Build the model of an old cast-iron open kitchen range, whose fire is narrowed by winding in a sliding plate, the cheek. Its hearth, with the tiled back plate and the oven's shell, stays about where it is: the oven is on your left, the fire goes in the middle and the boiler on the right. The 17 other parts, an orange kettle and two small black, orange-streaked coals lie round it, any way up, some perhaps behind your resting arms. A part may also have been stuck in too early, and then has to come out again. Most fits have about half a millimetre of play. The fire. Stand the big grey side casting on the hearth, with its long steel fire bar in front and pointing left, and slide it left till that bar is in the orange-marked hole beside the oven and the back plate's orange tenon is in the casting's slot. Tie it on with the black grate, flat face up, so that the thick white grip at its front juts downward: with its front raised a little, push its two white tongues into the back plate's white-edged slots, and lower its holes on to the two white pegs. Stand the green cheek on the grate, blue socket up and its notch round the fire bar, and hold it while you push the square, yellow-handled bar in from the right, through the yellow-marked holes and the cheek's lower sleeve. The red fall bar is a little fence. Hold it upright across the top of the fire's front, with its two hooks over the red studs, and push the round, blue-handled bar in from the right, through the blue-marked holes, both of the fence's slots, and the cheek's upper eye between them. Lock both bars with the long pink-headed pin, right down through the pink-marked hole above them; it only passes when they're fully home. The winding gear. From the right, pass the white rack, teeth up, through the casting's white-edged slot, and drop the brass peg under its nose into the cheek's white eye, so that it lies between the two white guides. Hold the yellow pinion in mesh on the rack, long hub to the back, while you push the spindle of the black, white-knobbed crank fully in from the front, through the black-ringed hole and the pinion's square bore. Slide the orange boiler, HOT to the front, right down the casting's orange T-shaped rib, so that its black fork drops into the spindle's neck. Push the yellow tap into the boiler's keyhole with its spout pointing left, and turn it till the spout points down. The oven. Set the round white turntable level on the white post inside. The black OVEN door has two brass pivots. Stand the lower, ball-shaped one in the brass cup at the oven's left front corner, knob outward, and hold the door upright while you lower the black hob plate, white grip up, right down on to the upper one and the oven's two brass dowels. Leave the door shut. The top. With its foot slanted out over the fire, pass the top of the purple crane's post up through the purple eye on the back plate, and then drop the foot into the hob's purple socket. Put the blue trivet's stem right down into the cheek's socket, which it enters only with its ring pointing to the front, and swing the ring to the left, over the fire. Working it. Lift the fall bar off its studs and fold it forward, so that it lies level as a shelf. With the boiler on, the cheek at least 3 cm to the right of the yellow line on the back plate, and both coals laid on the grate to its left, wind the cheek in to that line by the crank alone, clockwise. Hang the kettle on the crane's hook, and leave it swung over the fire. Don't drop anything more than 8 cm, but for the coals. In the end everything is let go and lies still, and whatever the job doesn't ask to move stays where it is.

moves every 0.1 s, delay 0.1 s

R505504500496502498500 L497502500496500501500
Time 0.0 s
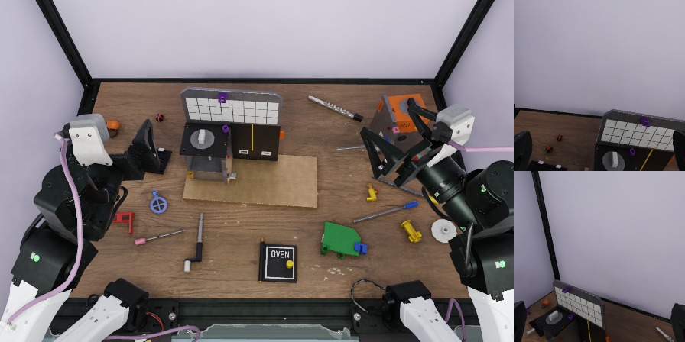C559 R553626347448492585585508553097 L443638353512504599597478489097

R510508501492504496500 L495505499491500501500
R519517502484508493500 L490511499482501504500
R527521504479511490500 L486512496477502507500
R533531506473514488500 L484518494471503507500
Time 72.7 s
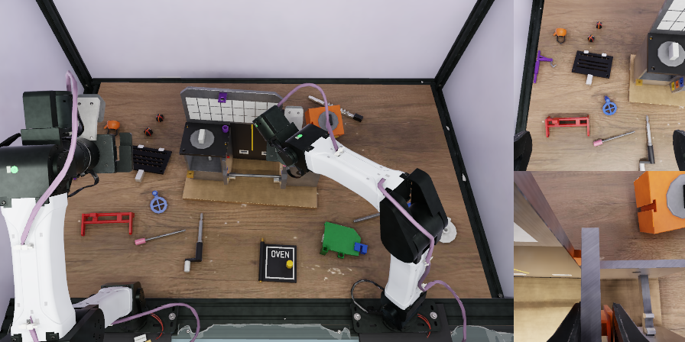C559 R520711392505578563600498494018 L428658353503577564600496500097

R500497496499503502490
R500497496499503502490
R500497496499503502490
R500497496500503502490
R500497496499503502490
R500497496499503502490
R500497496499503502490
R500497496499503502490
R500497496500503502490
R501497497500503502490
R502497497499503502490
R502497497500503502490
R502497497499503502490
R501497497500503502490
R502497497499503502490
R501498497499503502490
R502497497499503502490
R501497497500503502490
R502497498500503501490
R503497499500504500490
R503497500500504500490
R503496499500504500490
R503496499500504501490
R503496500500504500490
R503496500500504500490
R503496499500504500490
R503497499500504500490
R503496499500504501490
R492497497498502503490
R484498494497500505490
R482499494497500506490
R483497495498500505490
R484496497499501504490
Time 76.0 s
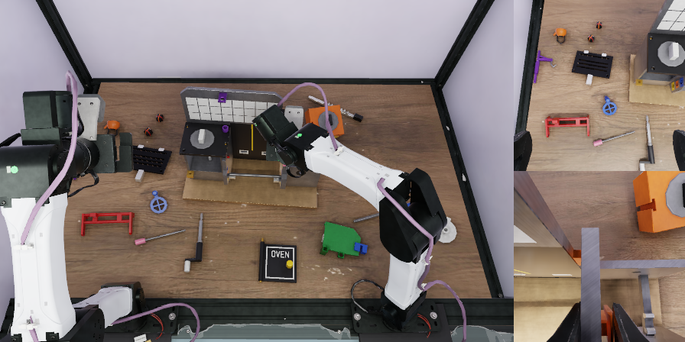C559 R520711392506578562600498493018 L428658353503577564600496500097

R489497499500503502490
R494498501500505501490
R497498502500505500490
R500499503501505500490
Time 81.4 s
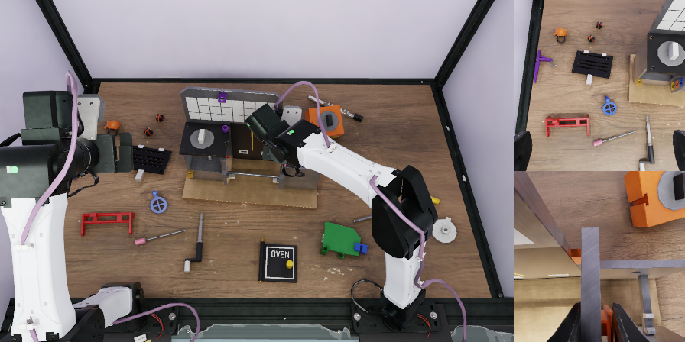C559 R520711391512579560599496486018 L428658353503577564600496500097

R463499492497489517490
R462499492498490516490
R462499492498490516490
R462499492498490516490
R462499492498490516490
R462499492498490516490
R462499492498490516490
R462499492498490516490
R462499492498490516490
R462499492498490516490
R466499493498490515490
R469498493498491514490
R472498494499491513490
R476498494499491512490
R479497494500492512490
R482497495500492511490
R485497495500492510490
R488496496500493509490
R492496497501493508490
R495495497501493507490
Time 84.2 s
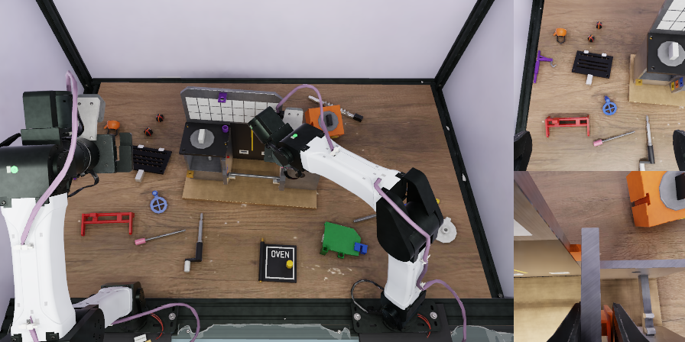C559 R520711390509578561599497488018 L428658353503577564600496500097

R500498501501497502490
R500498502501497503490
R501498502501497503490
R501497502501497502490
R500498502501497502490
R500498502501497503490
R501498502501497502490
R501497502501497502490
R500498502501497502490
R501498503501497502490
R502497504501498501490
R502498504
R502498504
R502498504
R502498504
R502497504
R502498504
R501498503
R501498503501498501490
R488495503502495504490
R478494504502493506490
R474493505502492506490
R473492506503493506490
R472492506503492506490
R479493508503494504490
R484494509503495502490
R488494510503496501490
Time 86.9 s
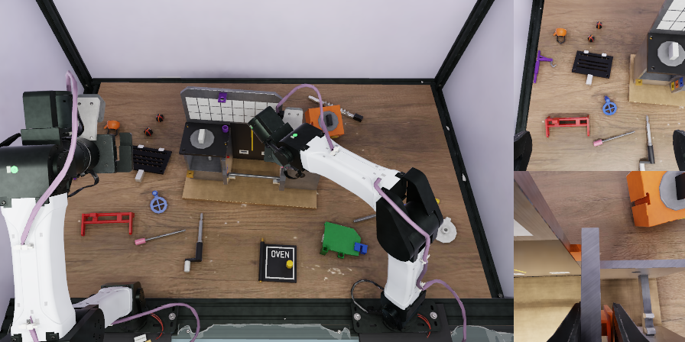C559 R520711390510579561599497488018 L428658353503577564600496500097

R491495510503497500490
R493496510503497500490
R494496511503497499490
R491496508503497500490
R489497506502497501490
R487497505502498502490
R487497505502498502490
R487497505502498502490
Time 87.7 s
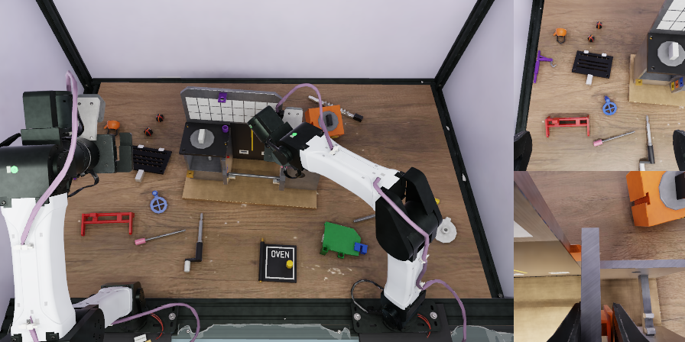C559 R520711390510579561599497488018 L428658353503577564600496500097

R487497505502497502490
R487497505502497502490
R487497505502497502490
R487497505502497502490
R487497505502497502490
R487497505502497502490
R488497505502497502490
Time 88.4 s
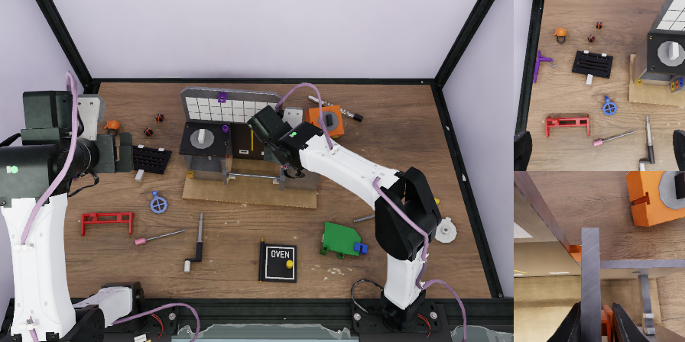C559 R520711390510579560599497487018 L428658353503577564600496500097

R488497505503497502490
R488497505503497502490
R491497507503498501490
R495496509504499499490
R495496509504499499490
R497496511505499499490
R500495512506500498490
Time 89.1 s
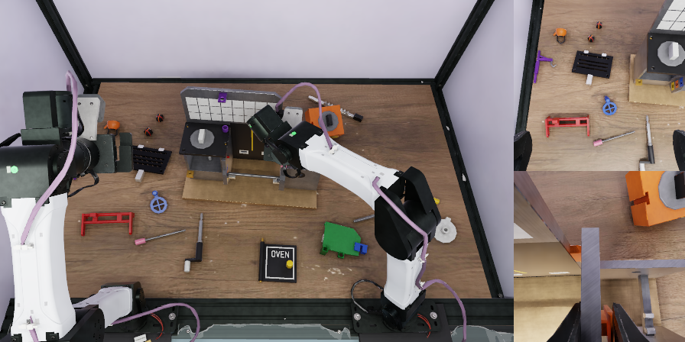C559 R520711391511579560599496487018 L428658353503577564600496500097

R502495513506500497490
R504494515506501496490
R506494516507501495490
R508493518508502495490
R508493517507501495490
R508493517507501495490
R508493516507501495490
R508493515507502495490
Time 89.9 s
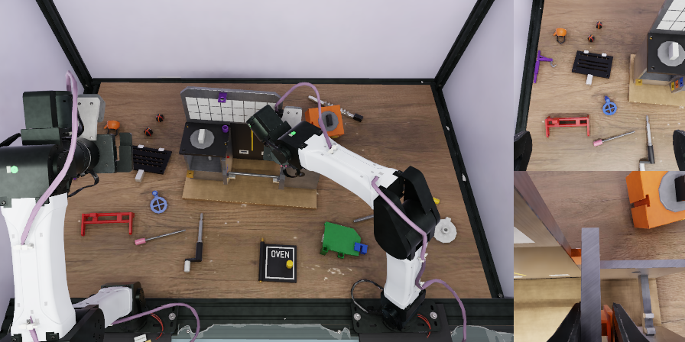C559 R520711391511578561599496488018 L428658353503577564600496500097

R510493513506502495490
R511493513506503495490
R511493513506503495490
R511493513506503495490
R507494511505501496490
R504495509504500498490
R499497506503498499490
R496498505502497500490
R497498505502497500490
R495499504501496501490
R492499502501495502490
R491500501500494502490
R488501500500493503490
R486502499499492504490
R484502498499492504490
R485502498499492504490
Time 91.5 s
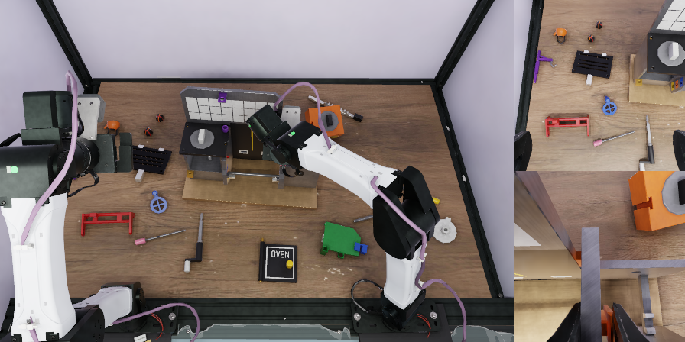C559 R519711392510578561599496489018 L428658353503577564600496500097

R485502498499493504490
R485502498499493504490
R485502498499493504490
R486502498499493505490
R486502499499493505490
R485502498499493504490
R486502498499493504490
R484502497498493506490
R483503496498494508490
R482504495497494509490
R480505494497494511490
R479505493496494512490
R478506492495494513490
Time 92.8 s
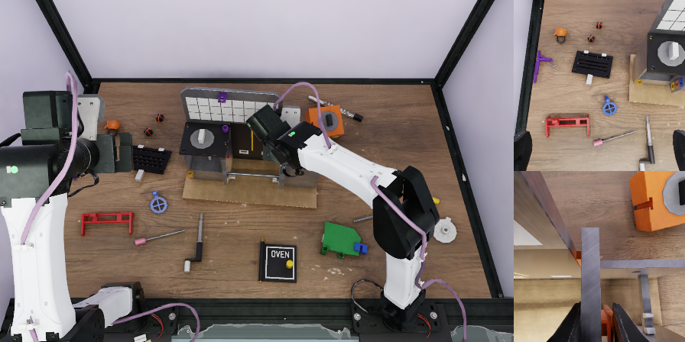C559 R519711392510578561599496489018 L428658353503577564600496500097

R479506492495494513490
R479506492495494512490
R479506492495494512490
R479506492495494512490
R479506492495494512490
R479506492496494512490
R480506492496494512490
R480506492495494512490
R480506492495494512490
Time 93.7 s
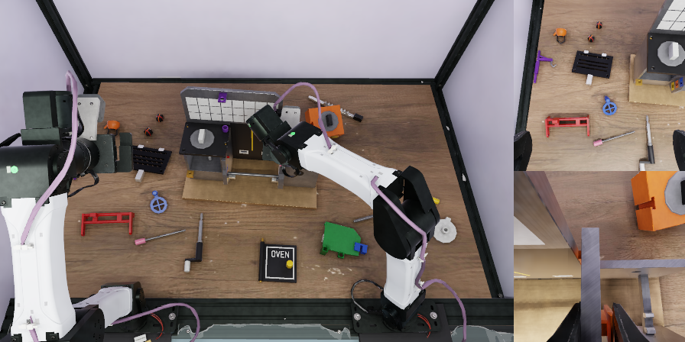C559 R519711392509578562599497490018 L428658353503577564600496500097

R480506492495494512490
R477506492495494513490
R473505491495493514490
R474505491495493514490
R471505491495493515490
R468504490494493516490
R468504490494493515490
R465504490494493516490
R462503489494492517490
R462503489494492517490
R463503489494492517490
R463503489494492517490
R463503489494492517490
R463503489494492517490
R463503489494492517490
R463503489494492517490
R463503489494492517490
R463503489494492517490
R462503490494493518490
R461502491495493518490
R461502492495494518490
R460501493495494519490
R460501494496495519490
R459500495496495520490
R459500495496495520490
R459500495496495520490
R459500495496495520490
R459500495496495520490
R460500495496495519490
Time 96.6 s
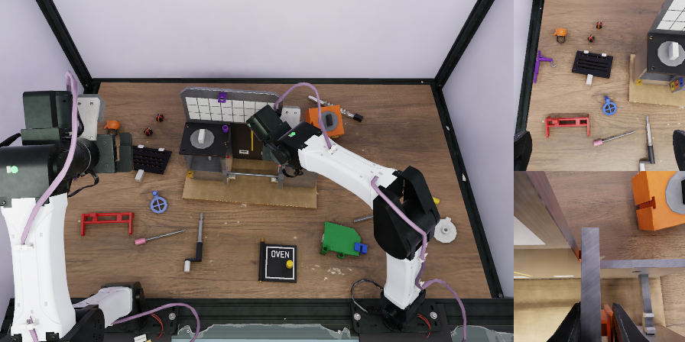C559 R519711392509578562599497489018 L428658353503577564600496500097

R460500495496495519490
R460500495496495519490
R460500495496495519490
R461496496498495518490
R461493498499495518490
R462489500501495517490
R462486501502495517490
R463482503503495517490
R466478504505496516490
R466478504505496516490
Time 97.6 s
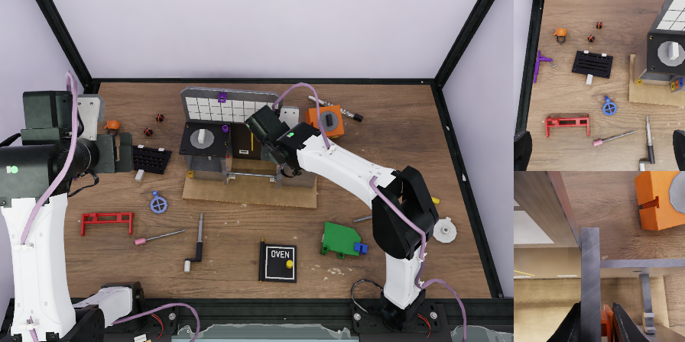C559 R518711392508578562599498489018 L428658353503577564600496500097

R466479504504496516490
R466479504504496516490
R466479504505496516490
R466479504505496516490
R466479504505496516490
R466479504505496516490
R466479504505496516490
R490495506503499504490 L500509503501501499460
R514511508501502492490 L500519506503502498460
R513511507501502492490 L498533510505503498461
R511511507501502492490 L496538514509505499485
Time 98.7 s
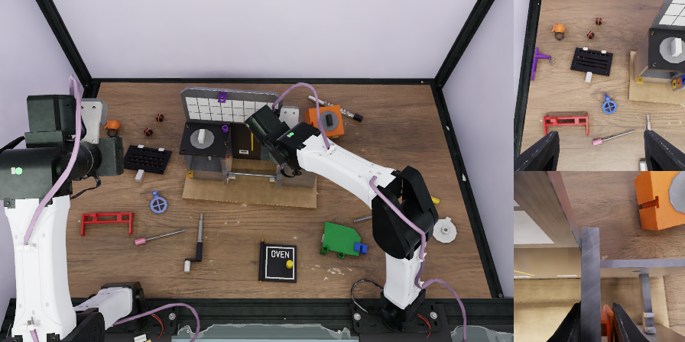C559 R518711392508578562599498489018 L428663353504578562600495500055

R511511506501501493536 L495541519513506500491
R511511506501502493536 L494541523516507500500
R508499502502501494531 L494542526518508501500
R508490494501501493500 L493541528519508501500
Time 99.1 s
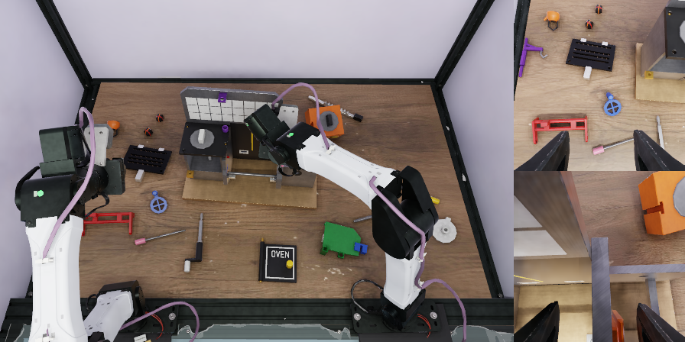C559 R516710393506577564599501488051 L426681354506576565600493499043

R509472479501500492500 L493542529520509502500
R514459463500500490500 L492542530521509502500
R531471455499495490500 L492541530521509502500
R545485453499489490500 L493539530520509502500
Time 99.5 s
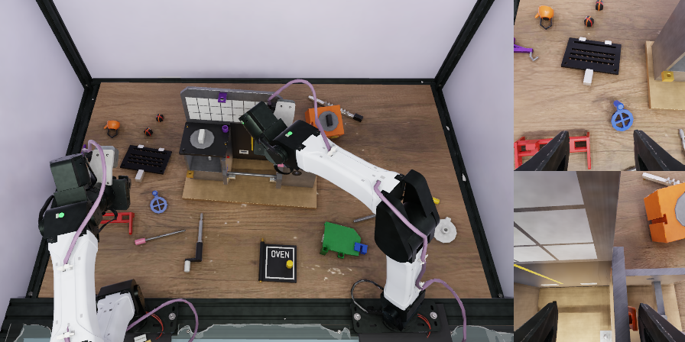C559 R512700391501572569599507491053 L422701358509570571600492495043

R566506456499486488500 L494533529520510503500
R571521461499484485500 L494529527520509503500
R566523464501480486500 L494525525519509503500
R561520464503478487500 L495521523519508503500
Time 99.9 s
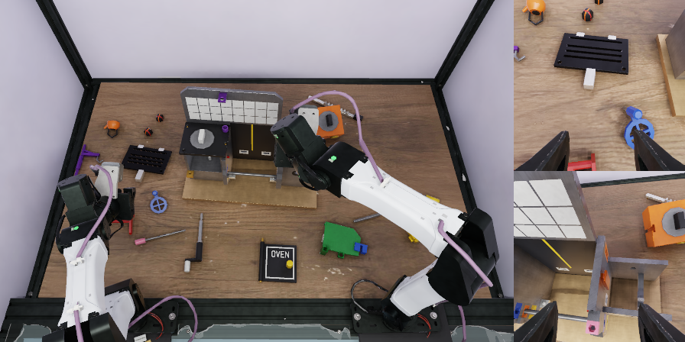C559 R522689378487564576599513506053 L420719363513563577599492490043

R561518463504475488500 L496516521518508503500
R560519463505474488500 L496514520517507504500
R555527463502475487500 L496510518517507504500
R547536462499475486500 L497509517516506504500
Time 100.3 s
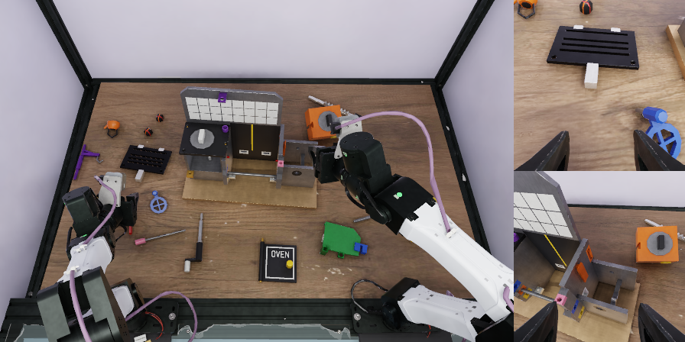C559 R540680369470549582595514527053 L418731366516557581599491486043

R536542465495476486500 L498507518516506503500
R530547467493476487500 L500506520515506503500
R525549469491477488500 L500498529515504504500
R522552468489478490500 L499491536515503505500
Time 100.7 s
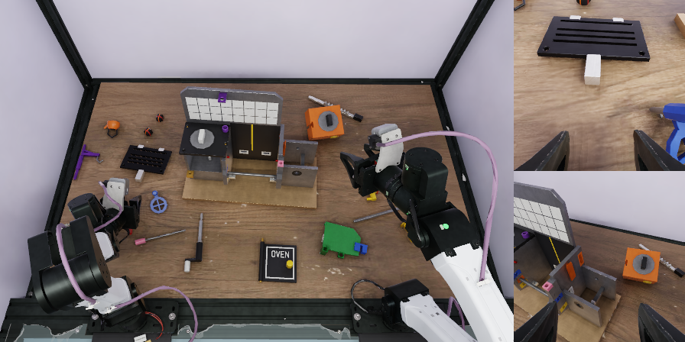C559 R553673362459535584590504543053 L417739370519552583598492483043

R518549468488479492500 L500490534511501504500
R516544468488479495500 L501493531508500502500
R513542468487479497500 L500495522505499501500
R511540468487479500500 L498498515503499501500
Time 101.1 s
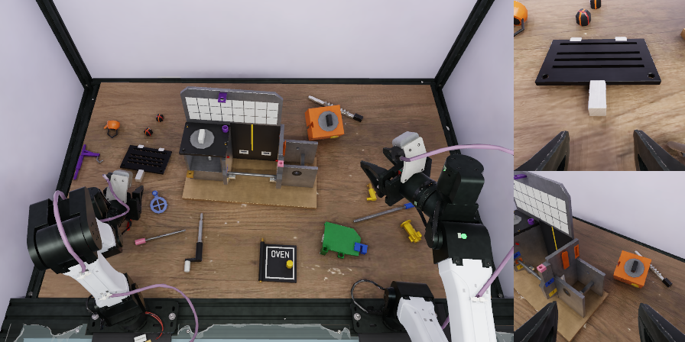C559 R562673358451533581584493554053 L417740378519545587598497480043

R505536470487481502500 L498499508
R501534473487483505500 L499500505
R496533475486486506500 L500500504
R495530477486490507500 L500500504
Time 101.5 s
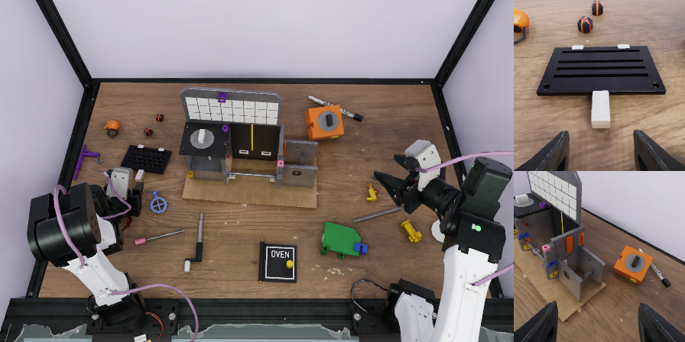C559 R567675354443534575576487564053 L417739380519544588598498480043

R492526479486492509500 L500500504
R490524479486493511500 L500500504
R491524481485495511500 L500500504
R494525484485497510500 L500500503
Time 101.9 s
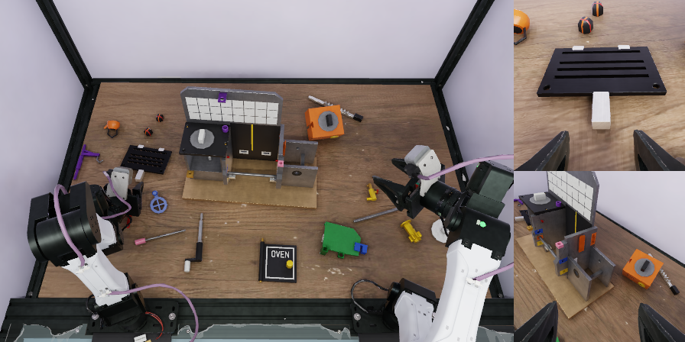C559 R566675351437533571570485569053 L417739380519544588598498480043

R495525487484499509500
R496525488484500509500
R497525488484500509500
R498525488484500509500
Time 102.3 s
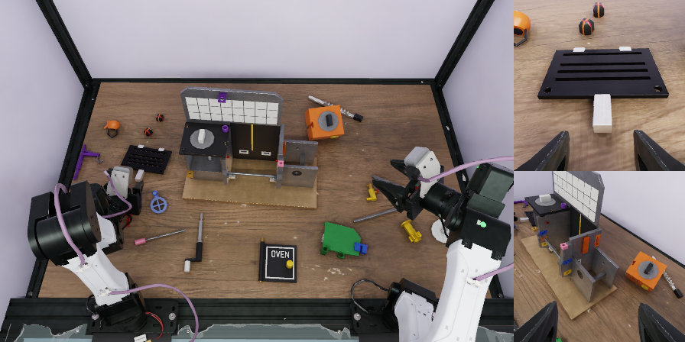C559 R565674350436532570569485571053 L417739381518544588598498481043

R497525488484500509500
R497525488484500509500
R498525489483501509500
R497526489483501509500
R498526489483501509500
R498526489484501509500
R498526489484501509500
R498526489484501509500
R498526489483501509500
R498526489483501509500
R498526489483500509500
R498526489483501509500
R498526489483501509500
R498526489483501509500
R498526489483501509500
R498526489483501509500
R498526489483501509500
R498526489483501509500
R498526489483501509500
R497525489484500509500
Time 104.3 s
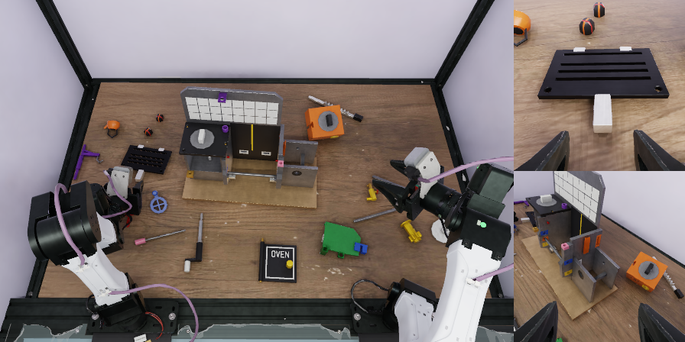C559 R565675350436533570569485571053 L417739381518544588598498481043

R496524490485500508500
R495521490487499507500
R495518490489499506500
R495517490489499506500
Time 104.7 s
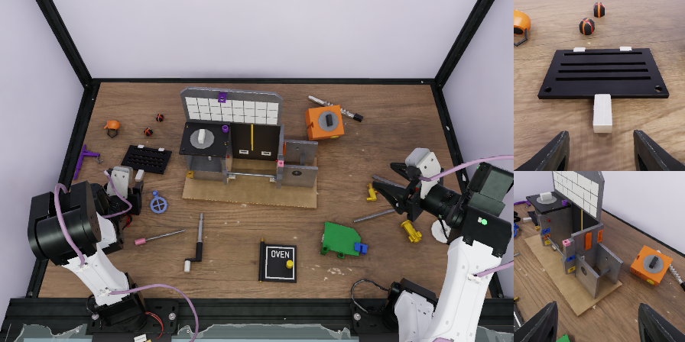C559 R566677350436534568570490571053 L417739381518544588598498481043

R495516490490500506500
R495516490490500506500
R495515490490500506500
R495515491490500506500
R495515491490500506500
R495515490490500506500 L501503504
R495515490490500505500 L502505508
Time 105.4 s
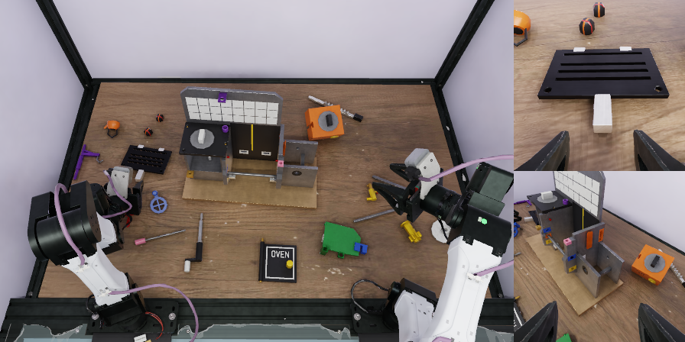C559 R566677350435534568570491571053 L417739381518544588598498481043

R495515491490500505500 L503508514500500499500
R495515491490500506500 L503511514
R495515490490500506500 L503511512500499498500
R495515490490500505500 L501508508
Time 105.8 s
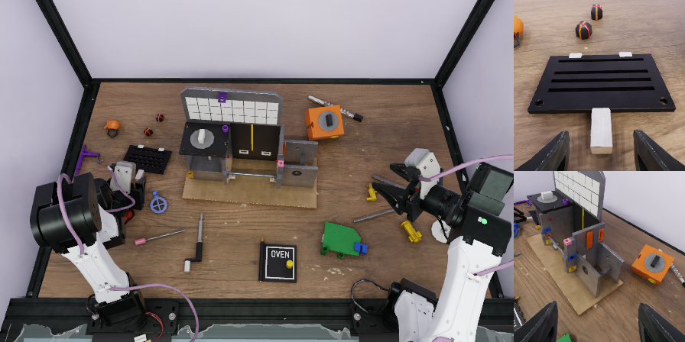C559 R566677350435534568570491571053 L418741386519543588598498479043

R495515490490500505500 L500505507
R495515491490500506500 L500500508
R495515490490500506500 L500497511503500500500
R495515491490500506500 L501498510
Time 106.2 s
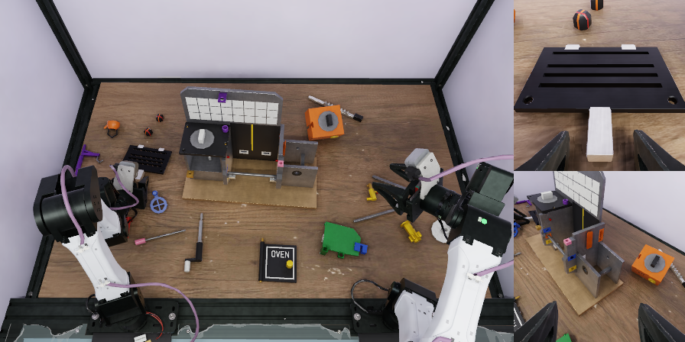C559 R566677350435534568570491571053 L419745388519545587598496481043

R495515490490500505500 L500499509
R495515490490500505500 L501500508
R495515491490500505500 L501500505
R495515490490500506500 L501500502
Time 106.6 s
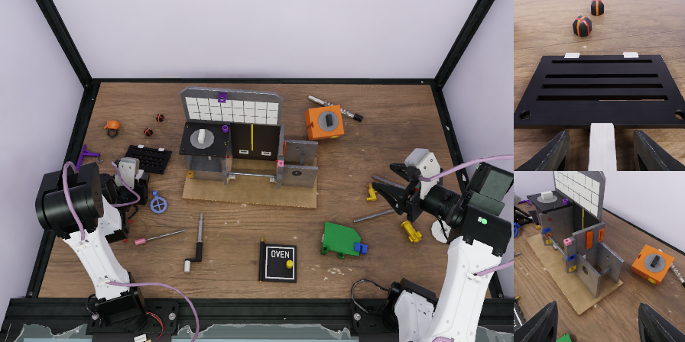C559 R566677350435534568570491571053 L419745391519543588598497480043

R495515490490500506500
R495515490490500506500
R495515490490500506500
R495515491490500506500
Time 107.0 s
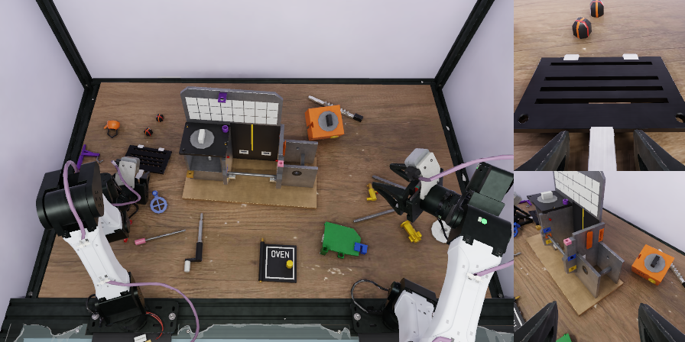C559 R566677350435534568570491571053 L419745391519543588598497480043

R495515491490500506500
R495515490490500505500
R495515491490500505500
R495515491490500506500
R495515491490500506500
R495515490490500505500
R495515490490500505500
R495515491490500506500
R495515491490500506500
R495515490490500506500
R495515490490500505500
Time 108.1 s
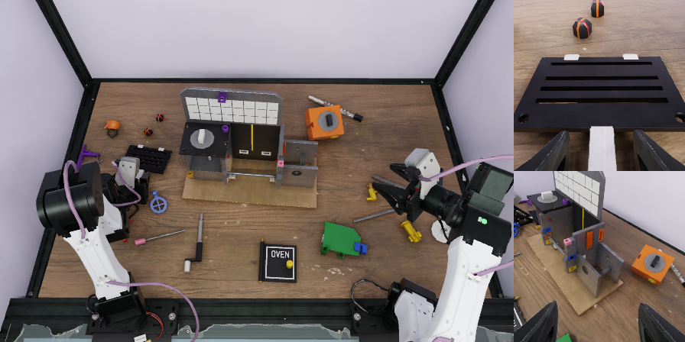C559 R566677350435534568570491571053 L419745391519543588598496480043

R495515491490500505500
R495515491490500506500
R495515491490500506500
R495515491490500505500
R495515490490500505500
R495515491490500505500
R495515491490500506500
R495515491490500506500
R495515490490500505500 L500500500500500501460
R495515490490500505500 L500500499500500501460
R495515491490500505500 L502493501501501500475
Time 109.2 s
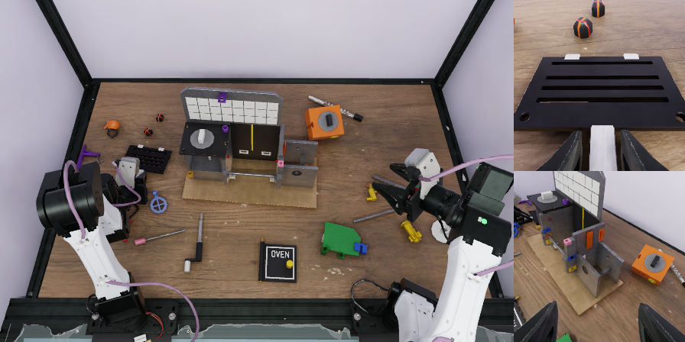C559 R566677350435534568570491571053 L419745391519543588598497481021

R495515491490500506500 L503485503502502500485
R495515490490500506500 L504467503503503500485
R495515490490500505500 L504450504504503501485
R495515491490500505500 L501434501505503502490
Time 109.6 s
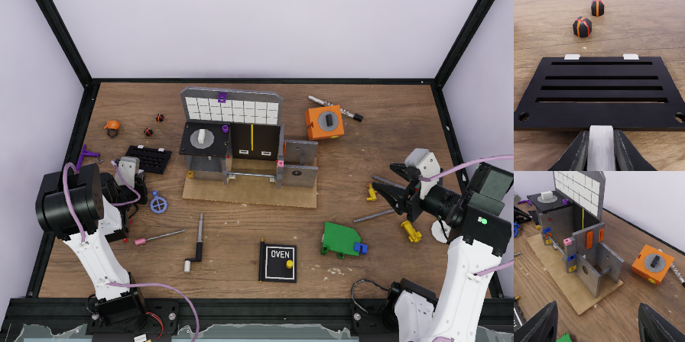C559 R566677350435534568570491571053 L419743390519544588598496481017

R495515491490500506500 L498427498506502503490
R495515490490500506500 L501443480502502501490
R495515490490500505500 L503459463499502500490
R495515491490500505500 L506468454
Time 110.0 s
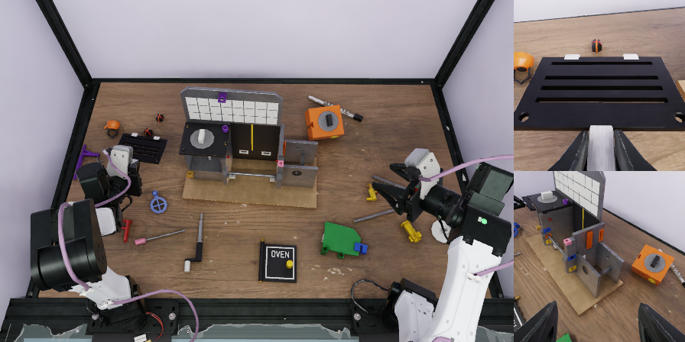C559 R566677350435534568570491571053 L420725387519541589598497481017

R495515491490500506500 L506474448498503500490
R495515491490500506500 L508475450499503500490
R495515490490500505500 L509475452500504500490
R495515490490500505500 L512473453500505501490
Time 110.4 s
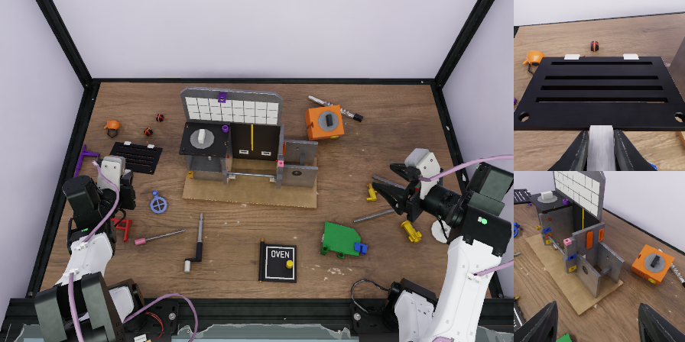C559 R566677350435534568570491571053 L420715372517541589598497483017

R495515490490500505500 L514472455500505501490
R495515491490500506500 L524476455498505500490
R495515491490500506500 L532477455497505500490
R496513491491500505500 L537480463497504500490
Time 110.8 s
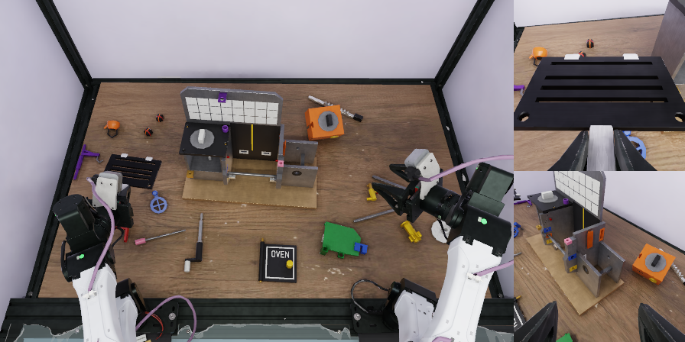C559 R566678350435535568570492571053 L424709358517542589598497483017

R496511491492500505500 L538484470497502501490
R496511492492500505500 L531491479497499500490
R496511492492500504500 L520494485497494499490
R496510492493500504500 L510489492500489498490
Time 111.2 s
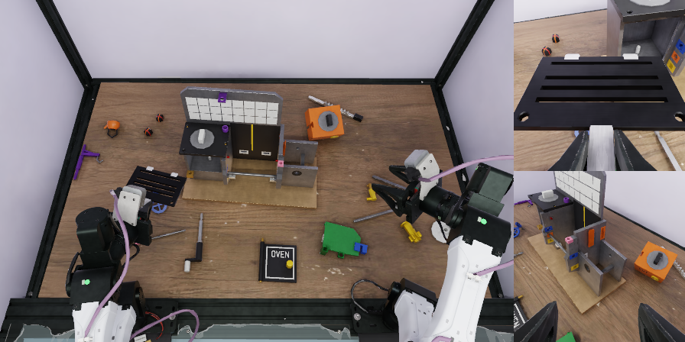C559 R566678349435535567570493571053 L439708348526546585596498471017

R496510492493500504500 L506483496504487498490
R496510492493500504500 L506477500507487497490
R496510492493500504500 L506472503509486496490
R496510492493500504500 L508470505510486494490
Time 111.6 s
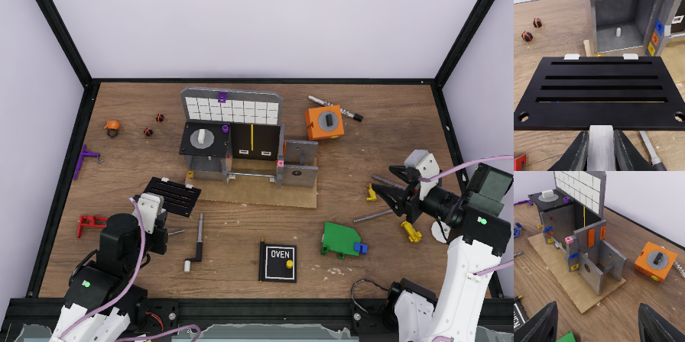C559 R566678349435535567570493571053 L447711344526551582596498471017

R496509493493500504500 L511468505511486493490
R497506495495499503500 L517465505512486492490
R498504497497500502500 L521461505514486491490
R499502498 L531457504516485489490
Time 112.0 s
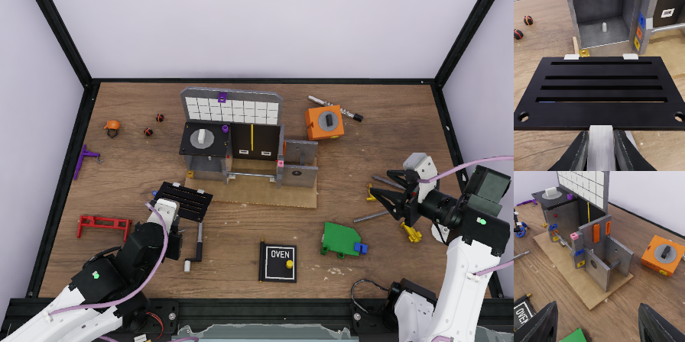C559 R565680348434537566570499571053 L455713341524553582596502470017

L539456503517485488490
L547456501517486486490
L552457500517486484490
L555462499516487483490
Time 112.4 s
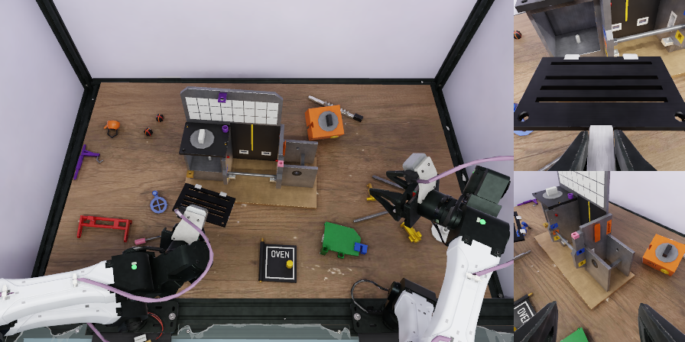C559 R565681348434537565570499571053 L470711338522548585595507471017

L560467497515488483490
L558487497513489483490
L556504497512491484490
L535530500511492487490
